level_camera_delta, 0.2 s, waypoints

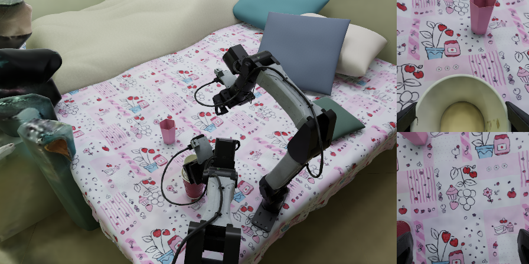R 102 643 760, -26 91 33, 81 2 59, 89. L -13 735 587, -47 56 68, 83 1 56, 70. Camera 901, 0 71 70, 100 0 0

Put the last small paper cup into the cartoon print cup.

R500500500500500500501 L498509503499499499499
